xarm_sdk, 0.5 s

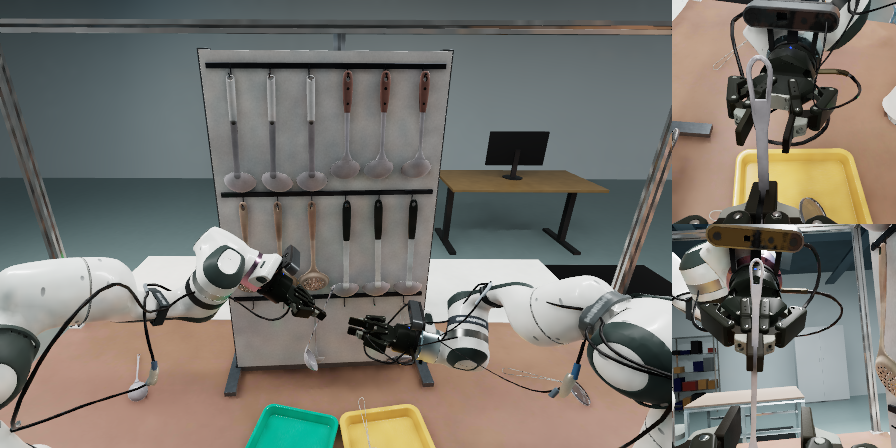R 422 -34 423, 10 97 21, 99 -8 -10, 42. L 409 49 467, 3 -78 -63, -99 -10 8, 6. Camera -394 -2 1057, 92 1 -38, 2 -100 0
right.set_servo_cartesian([421.9, -34.3, 422.8, -24.9, -76.6, -70.2])
right.set_gripper_position(404)
left.set_servo_cartesian([409.4, 49.2, 467.5, 172.6, -50.7, -78.6])
left.set_gripper_position(58)

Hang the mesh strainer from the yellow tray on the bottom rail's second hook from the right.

right.set_servo_cartesian([423.0, -46.5, 439.6, -114.9, -70.7, 7.4])
right.set_gripper_position(406)
left.set_servo_cartesian([428.6, 93.5, 385.0, 171.7, -30.3, -60.7])
left.set_gripper_position(0)
